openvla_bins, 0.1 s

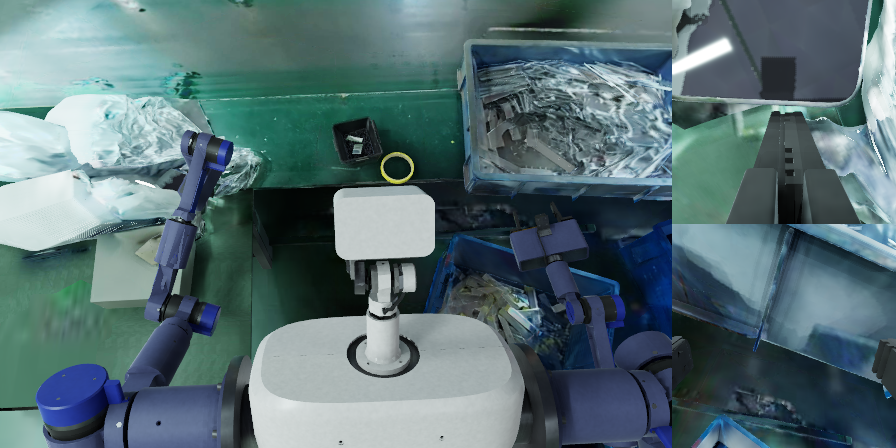R 487 -29 1202, -2 -74 67, 94 -24 -23, 82. L -331 -81 1294, -8 32 95, 38 -87 32, 0. Camera 1218, -1 -35 -94

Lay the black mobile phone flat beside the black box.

128 128 128 128 128 128 255 128 127 128 128 128 128 0
